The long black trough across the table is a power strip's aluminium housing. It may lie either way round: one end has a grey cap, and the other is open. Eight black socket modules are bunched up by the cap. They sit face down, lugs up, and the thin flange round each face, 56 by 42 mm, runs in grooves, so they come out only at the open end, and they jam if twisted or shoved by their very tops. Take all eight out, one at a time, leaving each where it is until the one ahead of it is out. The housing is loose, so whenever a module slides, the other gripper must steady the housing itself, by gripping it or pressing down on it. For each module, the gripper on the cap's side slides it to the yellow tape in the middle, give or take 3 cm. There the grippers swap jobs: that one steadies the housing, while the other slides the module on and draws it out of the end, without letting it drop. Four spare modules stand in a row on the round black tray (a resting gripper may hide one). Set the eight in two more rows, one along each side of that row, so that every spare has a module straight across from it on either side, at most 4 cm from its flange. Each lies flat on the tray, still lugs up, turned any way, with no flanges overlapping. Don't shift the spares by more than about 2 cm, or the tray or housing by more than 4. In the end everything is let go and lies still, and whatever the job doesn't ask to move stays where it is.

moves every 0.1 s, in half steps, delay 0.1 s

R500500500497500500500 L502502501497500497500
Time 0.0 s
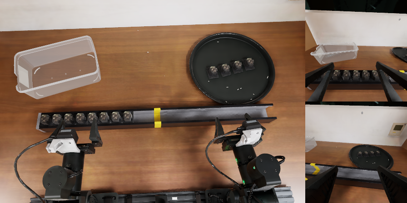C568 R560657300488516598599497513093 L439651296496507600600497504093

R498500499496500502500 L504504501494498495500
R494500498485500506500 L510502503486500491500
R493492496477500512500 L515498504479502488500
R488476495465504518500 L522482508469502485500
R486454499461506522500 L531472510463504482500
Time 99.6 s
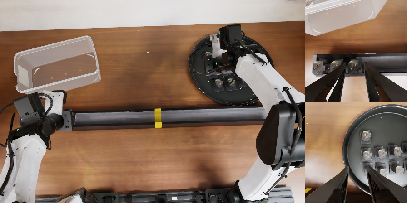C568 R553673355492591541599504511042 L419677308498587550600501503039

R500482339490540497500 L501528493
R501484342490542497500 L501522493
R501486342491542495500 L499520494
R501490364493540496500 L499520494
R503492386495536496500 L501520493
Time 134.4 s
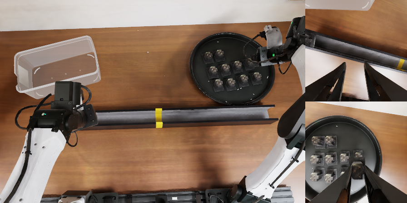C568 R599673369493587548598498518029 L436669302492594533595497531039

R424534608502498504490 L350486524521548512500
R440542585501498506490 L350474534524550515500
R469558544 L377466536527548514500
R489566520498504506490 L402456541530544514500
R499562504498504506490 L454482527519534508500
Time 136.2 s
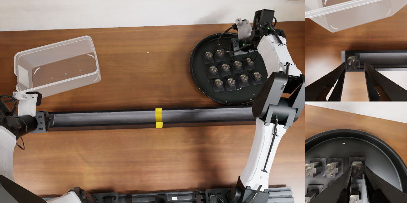C568 R585688388491587548598499521029 L400675305500589546600499503039

R498506499 L498484509
L497484510
L497484510
L497484510
L497484510
R496498499 L497484510
R494500501 L498484509
R497500500 L496486507
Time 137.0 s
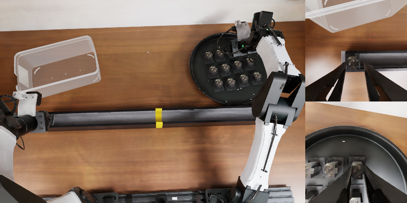C568 R585690388490588547598500521029 L400675305500588547600499503039

L496486507
L496486507
L495486506
L495486506
L495486506
L495486506
L495486506
L495486506
L495486506
L495486506
L496490505
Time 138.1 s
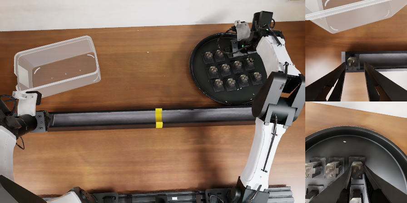C568 R585690388489588547598501521029 L400675306500588548600499503039

L499492502
L499494502
L499496502
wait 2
R503496500501500498490
R507494501503500500490
R508504499
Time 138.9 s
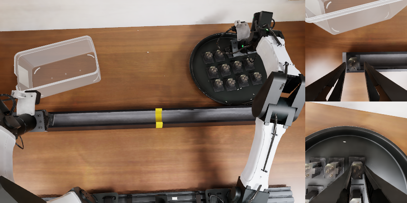C568 R585690388489588547598501521029 L400674306499588548600499503039

R510510498
R509510495501500498515
R509508492500500500515
R508504491498500499510
R511490499
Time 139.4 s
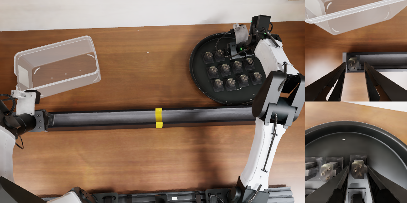C568 R584694387488587547598502521042 L400674306499587548600499503039

R512462507507500498500 L500502500
R513438513510500498500
R513402516514500496500 L498504499
R513366519519500495500 L496504499
R512342520522500495500 L496506499
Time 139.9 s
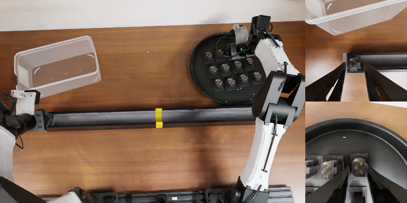C568 R584694386488588545598502521042 L399674307499587549600500503039

R512324517522502495500 L496508499
R498334493519504495500 L498516499
R486356467514508496500 L501524498
R464392415505516497500 L504538495
R449428377497522497500 L508552491492500494500
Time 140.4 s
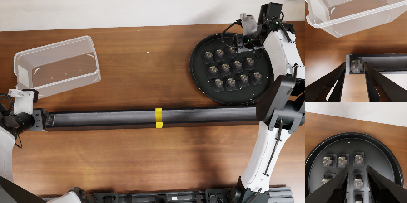C568 R583676382488587548598503519042 L397672308496585552600503503039

R435452356493526496500 L514562483489500491500
R438458353494530495500 L517566480488500490500
R445462353494534495500 L517554480489500491500
R448466353494536495500 L515546481489500491500
R449470351494536495500 L515540481489500491500
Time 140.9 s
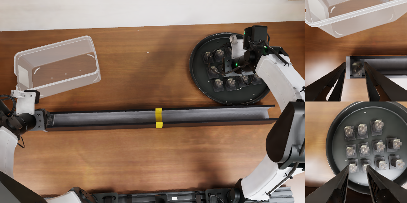C568 R568674350493592538600505507042 L397676309496585552600503503039

R450474350494536495500 L515540481489500491500
R451476348492538494500 L514538483491500492500
R453478350492538494500 L514538483491500492500
R457480366497538495500 L515538481489500491500
R465482383499536494500 L515540481489500491500
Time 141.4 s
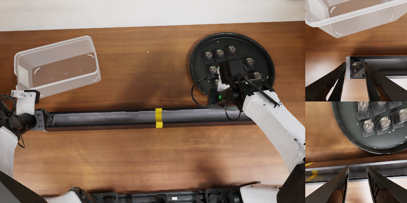C568 R553674316499596526599503491042 L397676309496585552600503503039

R480494427504530495500 L515540481489500491500
R495506465508526496500 L515540481489500491500
R509526489505518494500 L515538481489500491500
R512538495502512491500 L515538481489500491500
R514534499502506491500 L515538481489500491500
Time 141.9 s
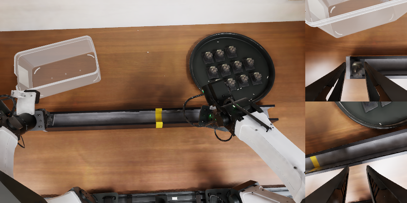C568 R547678303502597523597503477042 L397676309496585552600503503039

R513528497499504492500 L515538481489500491500
R511512499502502491500 L515538481489500491500
R513510497502502491500 L514532483491500492500
R514512493499500492500 L508528484491500495500
R516514490498500490500 L508528484491500495500
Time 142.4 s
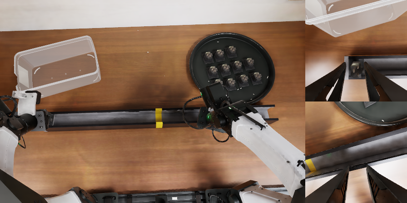C568 R547682303503597523597503475042 L398678308498585552600501502039

R517518486495500491500 L507524485493498496500
R518522481493500489500 L497500497
R518522481492500488500 L493490502
R518522481492500488500 L492488504
R518522481492500488500 L492490504
R518522481492500488500 L492488504
R518522481492500488500 L492488504
R518522481492500488500 L492488504
R518522481493500489500 L492488504
R518522481493500489500 L492488504
R518522481492500488500 L492488504
R518522481492500488500 L492490504
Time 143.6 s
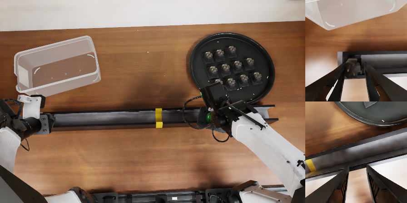C568 R547682303503597524597503475042 L400682306501588548600497502039

R518522481492500488500 L493488505
R518522481492500488500 L493490505
R518522481492500488500 L493490505
R518522481493500489500 L493488505
R518522481493500489500 L493490505
R518522481492500488500 L493488505
R518522481492500488500 L493488505
R518522481492500488500 L493488505
R518522481492500488500 L493488505
R518522481493500489500 L493488505
R518522481492500488500 L493490505
R518522481492500488500 L495492503
R518522481492500488500 L496494505
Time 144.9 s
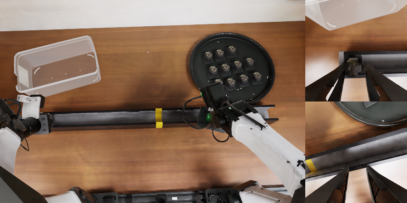C568 R547682303503597524597503475042 L399682306500588548600498503039

R518522481492500488500 L496494505
R518522481493500489500 L496496505
R518522481493500489500 L496496505
R518522481492500488500 L498496506
R519522480492500488500 L500498503500500497488
R518522481492500488500 L500502500501500493488
R518522481492500488500 L507490504502498494494
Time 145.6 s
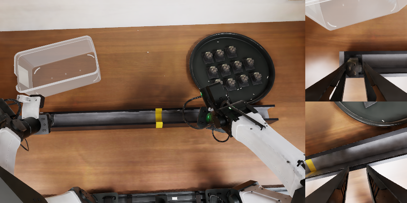C568 R547682303503597524597503475042 L399682306500588548600499503031

R518522481493500489500 L513478506507496495500
R518522481493500489500 L539480506504494495500
R518522481492500488500 L566484505504494495500
R518522481492500488500 L595484508507496495500
R518522481492500488500 L607486508509496492500
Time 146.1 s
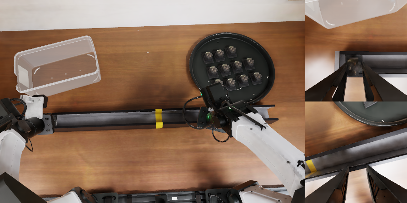C568 R547682303503597524597503475042 L404681305498588547600499506029

R518522481492500488500 L609490510508494491500
R518522481492500488500 L609494510505492491500
R518522481492500488500 L606494510505492491500
R517522480492500488500 L605496509506492492500
R517522480490500490500 L603494510506490492500
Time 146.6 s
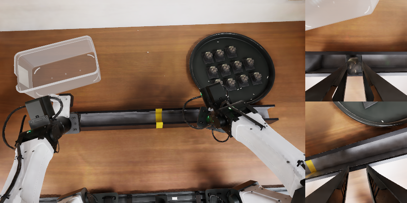C568 R547682303503597524597503475042 L424680306499587549600498505029

R517522480490498490500 L603494507505490494500
R517522480490498490500 L602494514502490494500
R517522480490498490500 L603494520502490494500
R517522480490498490500 L601494519502488494500
R517522480490498490500 L600494518503488497500
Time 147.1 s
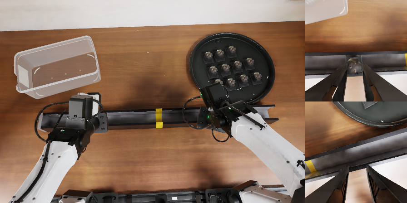C568 R547682304503597524597503475042 L450680307502587550600496502029

R517522480490498490500 L598494516503488497500
R517522480490498490500 L598492516504488498500
R518522478490498490500 L601492516504488498500
R517522480490498490500 L602492514504488498500
R517522480490498490500 L602492514504490498500
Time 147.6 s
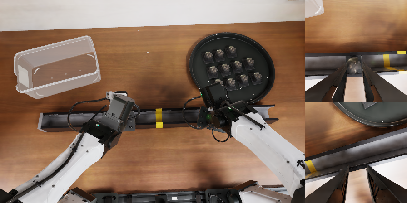C568 R547682304503597524597503475042 L472680308503587550600495502029

R517522480490498490500 L602492514504490498500
R517522480490498490500 L604492513504492498500
R517522480490498490500 L606492513504492498500
R517522480490498490500 L599494512504494501500
R518522478490498490500 L595494511505494504500
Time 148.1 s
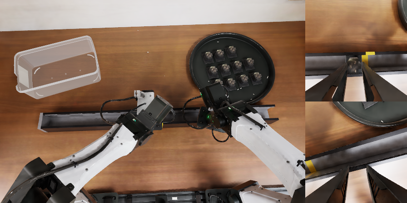C568 R547682304504597524597503475042 L494680309503587550600495502029

R518522478490498490500 L568494509505496509510
R517522480490498490500 L545496509505496512510
R515522479490498490500 L519498508504496511506
R518522478490498490500 L506506505502498510500
R509510489495498496500 L503484503505498504500
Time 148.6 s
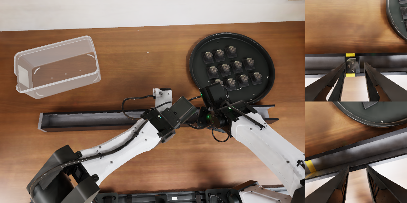C568 R548682304504597524597503475042 L505678310500586551600498503039

R500498500499498502500 L504460498506500499500
R496466507505498504520 L505440491507500498500
R494432513512498505520 L509422486508500496500
R494408516513498503510 L488444483501496496500
R495388525517498504500 L466476482494494498500
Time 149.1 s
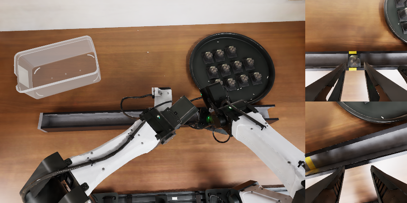C568 R547680302503598521597502475061 L504671308499586552600499504039

R476414532519496502500 L416498480484488500500
R459448531518492500500 L374514476476484501500
R419468529521486497500 L345518471469478500500
R388474532528484495500 L343516467468480497500
R367470535534482494500 L352518466468482495500
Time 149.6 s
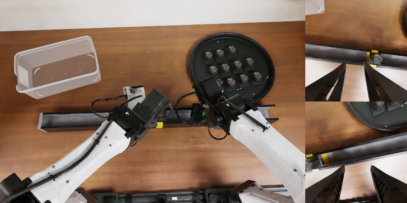C568 R541672304500597525598505481061 L485668305494590544599498517039

R366468537536484494500 L360520465468486495500
R369466539539486493500 L406546472471494497500
R370466541539486493500 L447570479476502498500
R404464538534492494500 L483580483481508498500
R432464535529496496500 L496578483483508499500
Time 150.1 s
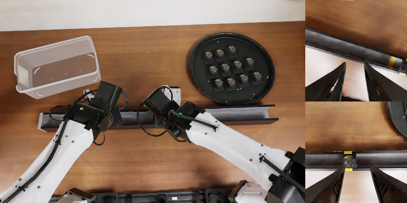C568 R508673307496591540600504503061 L457673302490595529594500534039

R477482525521502494500 L501564483486508499500
R497502516515504491500 L501552486487506500500
R507512514511504493500 L500542484489506501500
R510522510509504495500 L500536482489504501500
R512524505508502494500 L498532480489504501500
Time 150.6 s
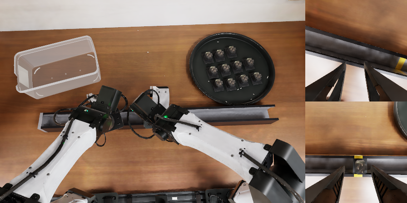C568 R502676309496589546600502504061 L457681301491596526595500532039

R513522506508502494500 L500530482489504501500
R511510506508502494500 L498530480486504501500
R511502506508502494500 L498532477486504501500
R509494508508502494500 L499530479486504501500
R509492508508502494500 L499528479486504501500
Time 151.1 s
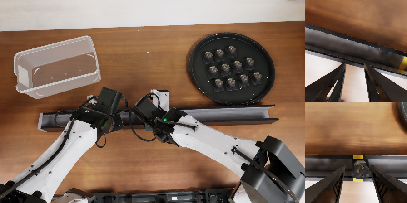C568 R503681309496589546600502504061 L456682300491596525595501532039

R509492508508502494500 L499528479486504501500
R509490508508502494500 L499528479486504501500
R508490506508502494500 L499528479486504501500
R508490506508502494500 L499528479486504501500
R508490506508502494500 L499528479486504501500
R508490506508502494500 L498528480487504503500
R508490506508502494500 L498528480487504503500
R508490506507502495500 L497528479487504503500
R506492505 L497528479487504503500
R502494504 L498528477486504501500
